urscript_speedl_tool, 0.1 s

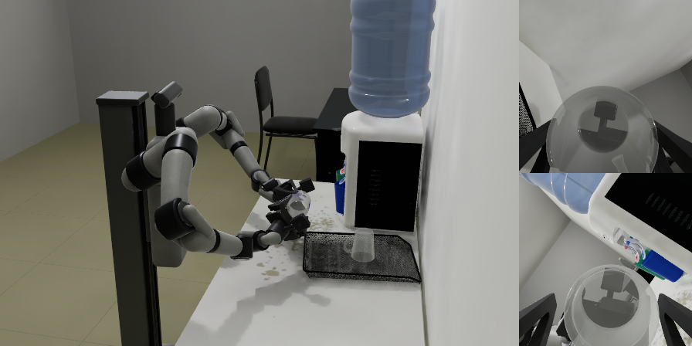R 114 701 1609, 55 -35 76, 58 81 -5, 83. L 125 702 1657, 42 -22 -88, -40 -92 4, 72. Base. Camera 873, 0 34 94, 100 0 0

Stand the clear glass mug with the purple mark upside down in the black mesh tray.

speedl(in_tool([0.000, 0.000, 0.000, -0.02, -0.01, -0.03]), a=5) # right
rq_move(56) # right
speedl(in_tool([-0.001, 0.003, 0.001, 0.00, 0.00, 0.00]), a=5) # left
rq_move(73) # left
set_base([0.000, 0.000, 0.00])
